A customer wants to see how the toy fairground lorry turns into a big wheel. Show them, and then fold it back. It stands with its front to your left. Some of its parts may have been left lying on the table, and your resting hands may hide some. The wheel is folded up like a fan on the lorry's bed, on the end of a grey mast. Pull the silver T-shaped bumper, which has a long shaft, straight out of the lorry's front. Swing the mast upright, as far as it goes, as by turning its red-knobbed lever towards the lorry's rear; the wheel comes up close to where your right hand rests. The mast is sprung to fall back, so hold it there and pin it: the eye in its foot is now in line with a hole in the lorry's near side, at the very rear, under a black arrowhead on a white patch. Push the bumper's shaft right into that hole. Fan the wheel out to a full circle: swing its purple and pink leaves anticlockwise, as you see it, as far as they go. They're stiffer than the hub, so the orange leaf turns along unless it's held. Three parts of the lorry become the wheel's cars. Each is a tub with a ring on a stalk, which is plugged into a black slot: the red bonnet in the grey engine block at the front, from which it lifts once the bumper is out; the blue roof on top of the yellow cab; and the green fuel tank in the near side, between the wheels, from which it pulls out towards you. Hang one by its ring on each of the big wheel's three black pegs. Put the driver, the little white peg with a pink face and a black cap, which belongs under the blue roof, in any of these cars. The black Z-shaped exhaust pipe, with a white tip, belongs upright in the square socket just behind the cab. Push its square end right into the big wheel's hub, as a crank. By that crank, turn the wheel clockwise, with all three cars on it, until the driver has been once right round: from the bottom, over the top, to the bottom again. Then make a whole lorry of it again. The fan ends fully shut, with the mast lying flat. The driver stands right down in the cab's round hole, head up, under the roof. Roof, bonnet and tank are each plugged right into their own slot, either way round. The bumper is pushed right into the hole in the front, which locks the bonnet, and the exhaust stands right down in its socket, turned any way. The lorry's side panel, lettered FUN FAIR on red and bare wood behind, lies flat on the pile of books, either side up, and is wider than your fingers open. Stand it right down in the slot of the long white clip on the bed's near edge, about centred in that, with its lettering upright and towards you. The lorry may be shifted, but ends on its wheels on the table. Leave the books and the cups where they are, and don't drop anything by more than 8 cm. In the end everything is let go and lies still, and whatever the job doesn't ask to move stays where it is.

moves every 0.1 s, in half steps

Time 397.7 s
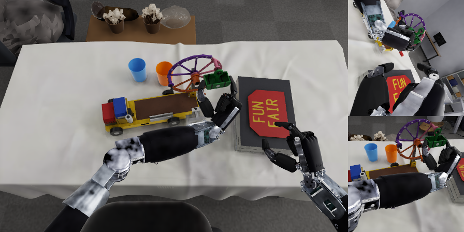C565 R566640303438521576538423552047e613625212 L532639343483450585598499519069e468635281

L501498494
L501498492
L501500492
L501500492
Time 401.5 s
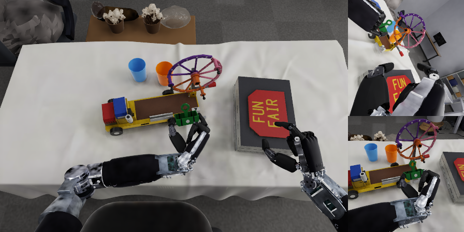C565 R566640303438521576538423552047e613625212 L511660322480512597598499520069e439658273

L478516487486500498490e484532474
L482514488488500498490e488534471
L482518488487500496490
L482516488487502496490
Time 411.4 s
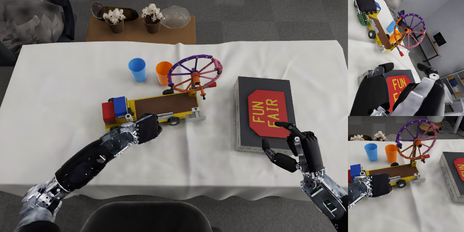C565 R566640303438521576538423552047e613625212 L477683325492584553599501513069e415661262

L497498510
L497498508
L497498508
L497498510
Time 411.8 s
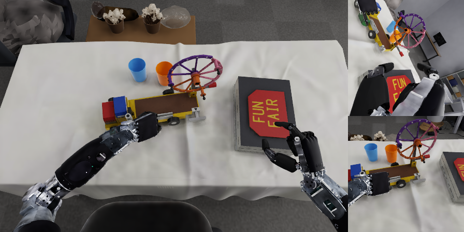C565 R566640303438521576538423552047e613625212 L476683326492584553599501513069e416660263

L497498510
L497498510
L499498506
L499498504
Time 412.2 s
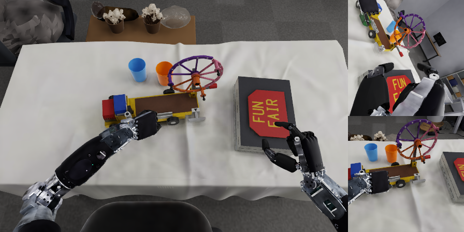C565 R566640303438521576538423552047e613625212 L476683327492584553599501513069e416660264

hold
hold
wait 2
R491500507497504504500 L500498502500500500524
R482498515495506511500 L500498502500500500524
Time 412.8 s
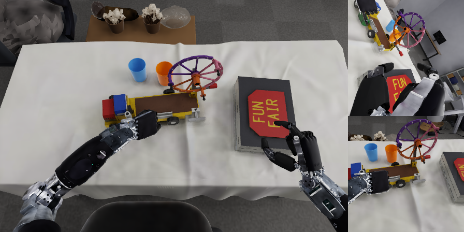C565 R565640304440521577540425552047e613626213 L476683328492584553599501513074e416660264

R474496518496504515500 L500498502500500500519
R474498518498504512500 L500502498500500500506
R480498515497504510500
R480502515498504512493 L499494494
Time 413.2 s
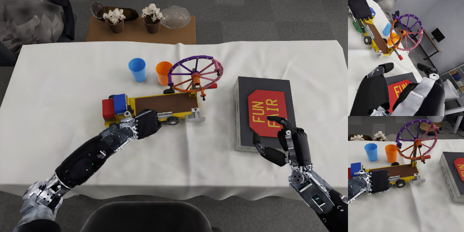C565 R560640308441518578548430553047e612632216 L476682328492584554599500513080e416660264

R478506515498506514493 L500486488
R476508515496508515500 L502482486
R476508515496508515500 L502484488
R480506513498506514500 L503486490e491488505
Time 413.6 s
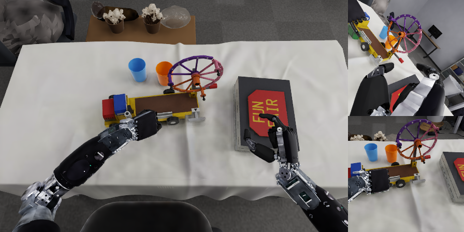C565 R556641311444514581558437551045e609640220 L476679326493584554599500514080e415659264

R482508513498506512500 L506486483498496500500e493490505
R480510515498508512500e473552510 L508482481500492500500
R478510515498508514500e467556510 L513484476500492498500
R478510515498508516500 L513486476499490496500
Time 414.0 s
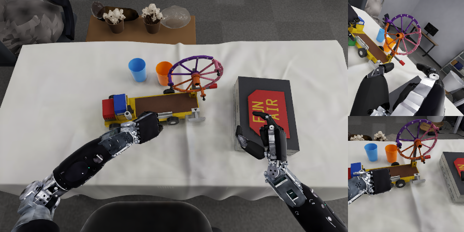C565 R552643314447511584567444549045e604650222 L478675322489584553598500520080e415659264

R480510513498506514500 L511486478499490496500
R480510513498506512494 L513488476499492494494e494494503
R482512513498508512494e465544507 L515488474501490492494e492492501
R482512513498506512500e458548504 L511488476503490494500
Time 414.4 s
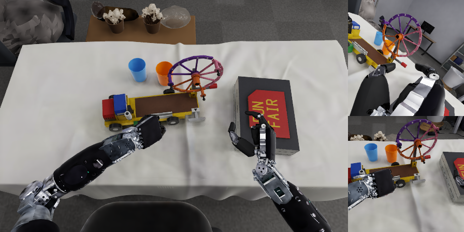C565 R548646316451508587574450546038e598657224 L480672317489584553596495528080e414658264

R484510512498506514500 L511488474503490492500
R484510514498508512500 L512490472501490492500
R485510510497506510500 L511492478501494494500e475450526
R483510510497506510500e458534504 L506488483505494495495
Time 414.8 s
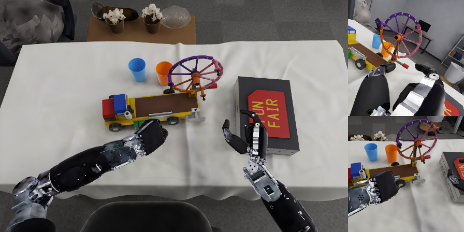C565 R545648318454505589579457543038e592663226 L482670313490584553593489535079e411653266

R480514515498508512500e448542503 L507488479505492489495
R480514517496510517500 L509488477504492487500
R480512517496510517500 L509488477504492487500e484454518
R482510513498506512500 L507488479503494492500e488454518
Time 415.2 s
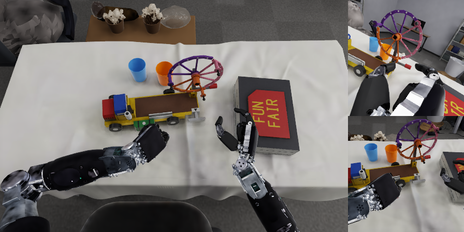C565 R541651322460503592586467539038e582670227 L484668308494583555589479541076e408647268

R482512515498506512493e446528501 L506488483505496491500
R482514517498508514493e436532501 L508492483506496487500
R482516517496508517500 L508494481504496485500
R482514519498508514500 L507494479504496485500e490482501
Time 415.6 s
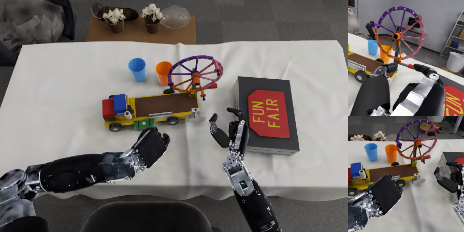C565 R537654325465501593591476535031e572675228 L485666305500581558585469543076e407645268

R484510516500508512500e444518504 L506494481504496487500e491474507
R484510516498508514500e437518500 L504492485505498489494
R484514518496508517500 L504494485504498487494
R482514519498508514500 L504496485504498485500
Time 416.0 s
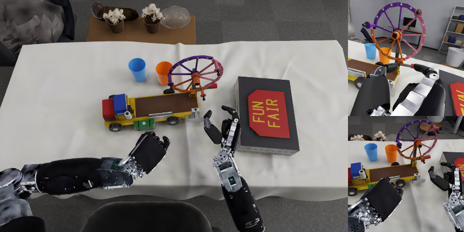C565 R534656328470499595594485530031e561678229 L486664302507579561580459544069e405643269

R482514519498508514500 L504496483504498485500e492488499
R484512518498508512500e438508504 L504498485504498487500e492484501
R487510520498508512500e432506505 L504494487506498487500
R487512522496508517500 L504496487504498485500
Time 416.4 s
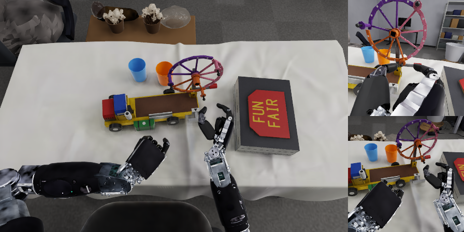C565 R531659332476499597597495524031e551679231 L487662300514575565574449544069e404642268

R487512522496508515500 L502498488502500486500
R485510522498508514500 L502498488504500485500
R490506513499504508500e471498508 L501500492503500492500e497508492
R490506513497504508500e471496510 L501500492501500492500
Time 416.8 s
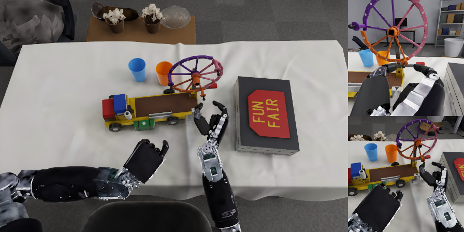C565 R529661336480499598598503520031e545679234 L488662298520572567569441542069e403644266

R495506511499504506500e491498511 L501498494e499510492
R497500506 L501500496
Re504500503 L501502496498500500495e502508498
R495502511499502504500 L503500494501500494495
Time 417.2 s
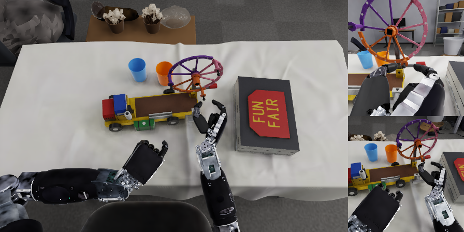C565 R528662337482499598598505518031e544678235 L488661297521571567567439542065e403645265

R495504511e502498512 L503500494501500494500e499512490
R494504515497502506500 L501500492501500490500
R495502511e504498516 L501498494501500492500e496512488
R494502517499504506500 L501500492501500492500
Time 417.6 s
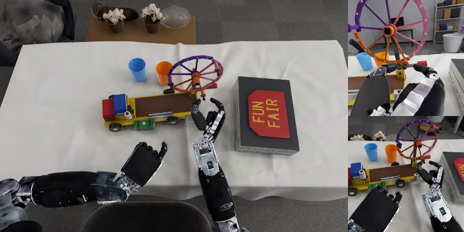C565 R527662340484500599598510516031e543678238 L488661296525568569563435542064e402648262

R496504513e502496516 L503500494501500494500e498514488
R494504517499504506500 L503498492503500490500
R495502511e504496516 L503498494501500492500e498516486
R496500513499502506500 L501500494501500494500
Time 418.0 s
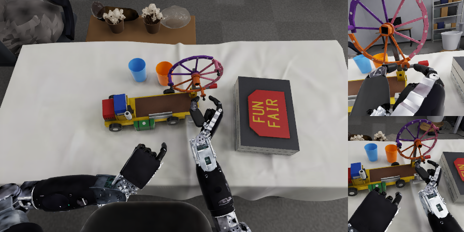C565 R526663342486500599598514514031e543677241 L489660296529565570559430540064e402651259

R497502508 L505496489505502479500
R499500504 L506494483507502465500
L504496481505502463493e499560430
L502496484505502463493e505566421
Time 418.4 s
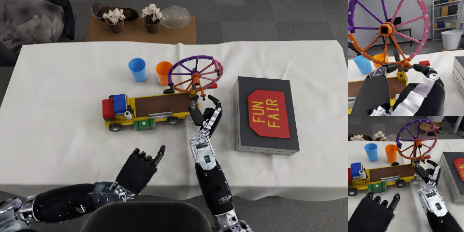C565 R526663343486500599598515514031e543677242 L490658293544551573542416534058e401658251

L502500486503502461495
L503498490503504461500
L503498494501504462500e517544433
L501498494501504462500e523544432
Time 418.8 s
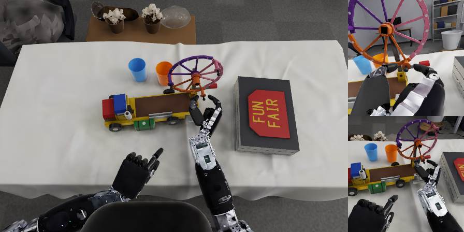C565 R526663343486500599598515514031e543677242 L491656291560533573517406529054e404667238

L501500496499504462494
L502498500501506462494
L502498502501506462495
L503498504499506462500
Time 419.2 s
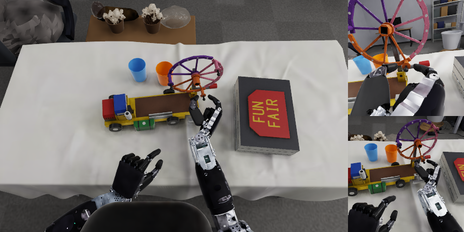C565 R526663343486500599598515514031e543677242 L491655291570513570490404528045e408673230

L503496508497506462500
L501496510497506462500
L502496512495508462495
L502496514493508463495
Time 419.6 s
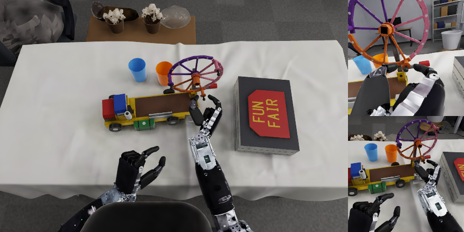C565 R526663343486500599598515514031e543677242 L492654294575495566466411531039e415677226

L503494520493506461500
L505492524493506461500
L505492525491504465494e557522488
L503492526492502469494e561520486
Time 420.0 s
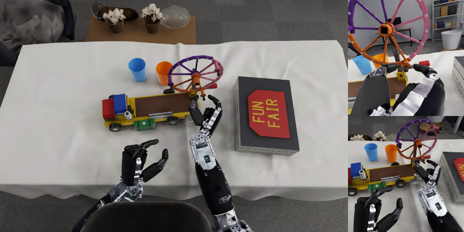C565 R526663343486500599598515514031e543677242 L492652299574478564445425537033e424681225

L503496520491502477500
L503496522491502481500
L503494526491500479500
L503492526491500477500e550510497
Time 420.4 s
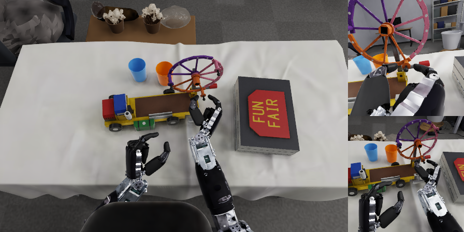C565 R526663343486500599598515514031e543677242 L493651304570471565435437542032e432683225

L503492520494502483500e546508494
L503496520492498487500
L503496526490498487500
L506492527490498485500
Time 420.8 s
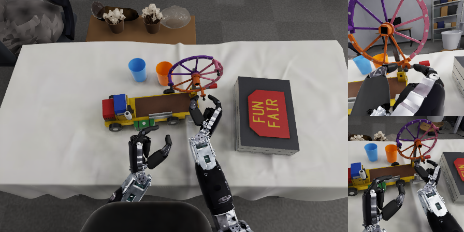C565 R526663343486500599598515514031e543677242 L493650309566468568428447545032e439684226

L504492528492498487500
L503492526492498487500
L503494526490496489500e539500505
L505494525491496491500e541498507
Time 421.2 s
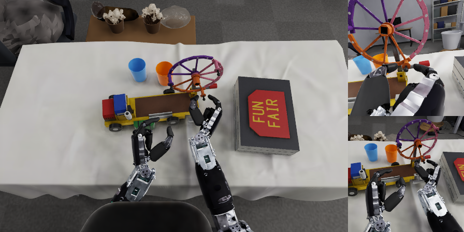C565 R526663343486500599598515514031e543677242 L494649314562467571423456547032e446684228

L506494527491494491500
L506492527491494493500
L504492528491496493500
L504492528493496493500
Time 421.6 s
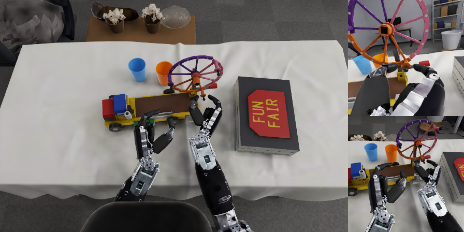C565 R526663343486500599598515514031e543677242 L494648320558470576420463546032e451683231

L505494520495496495500
L505494520493496495500
L503494524492494497500
L506492527492494497500
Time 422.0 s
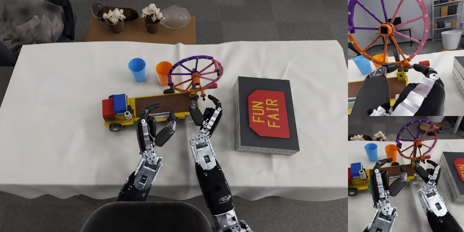C565 R526663343486500599598515514031e543677242 L495647325554473580417467545032e455682234

L505492525494494497500e530492514
L505492524494494497500e528492512
L505496522494494497500
L503494520494494497500
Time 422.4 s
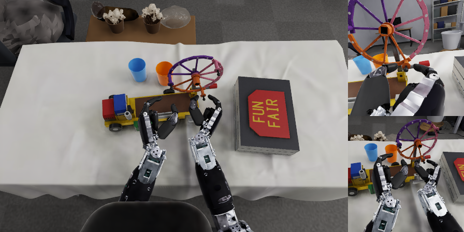C565 R526663343486500599598515514031e543677242 L496646330550476583414471542032e459680237

L502494518494496497500
L504496512
L503498510498496500500
L502496512496496501500
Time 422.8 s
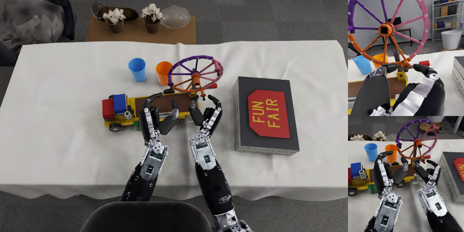C565 R526663343486500599598515514031e543677242 L496645333547478585413472541032e461679239

L504496512496496501500
L504496512
L503496510498498498500
L501496508496498499500
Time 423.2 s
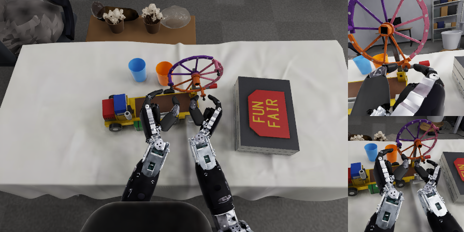C565 R526663343486500599598515514031e543677242 L496645335545480587412473540032e462678241

L503498508496498501500
L503498510498496500500
L503498510
L503498508498498500500
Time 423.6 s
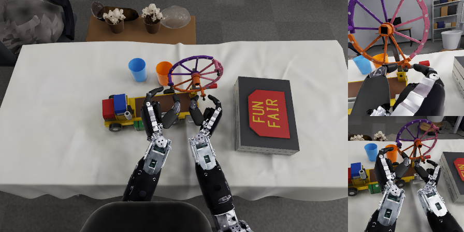C565 R526663343486500599598515514031e543677242 L497645337544482588411474538032e463677243

L501498508
L501496508498498498500
L501496508496496499500
L503496508
